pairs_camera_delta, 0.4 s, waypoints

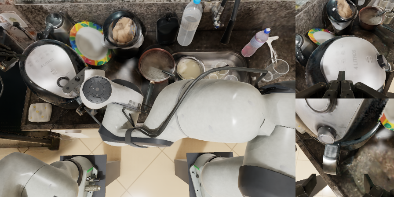R -235 7 792, -31 7 95, 65 -72 26, 88. L -461 -149 683, 46 -8 89, 59 77 -24, 1. Camera 974, 0 -29 -96

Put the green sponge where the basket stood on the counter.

R: position x=+96 y=-1 z=+18 rotation rx=+0.8 ry=+2.7 rz=+0.1 grip=-1 | L: position x=-3 y=+2 z=-29 rotation rx=+0.6 ry=+0.5 rz=-0.3 grip=-1
